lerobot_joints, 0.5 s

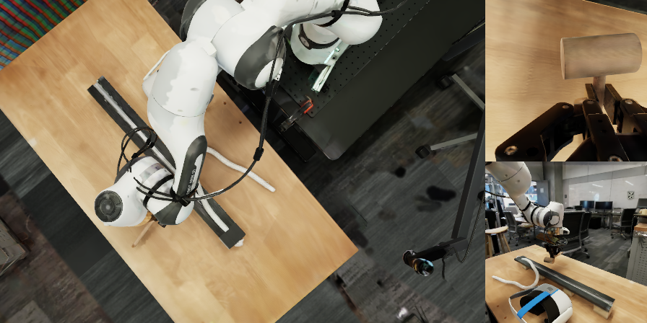R joints -12 49 20 -88 -9 134 -4, 698 80 46, -2 14 -99, -21 97 14, 11. Camera 456 186 1240, -4 -4 -100, -75 66 0
{"j1.pos": -11.9, "j2.pos": 48.5, "j3.pos": 19.9, "j4.pos": -88.0, "j5.pos": -8.6, "j6.pos": 134.4, "j7.pos": -4.3, "grip.pos": 13}

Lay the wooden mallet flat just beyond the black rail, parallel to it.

{"j1.pos": -12.5, "j2.pos": 42.6, "j3.pos": 14.3, "j4.pos": -97.3, "j5.pos": -2.8, "j6.pos": 142.7, "j7.pos": 16.2, "grip.pos": 0}
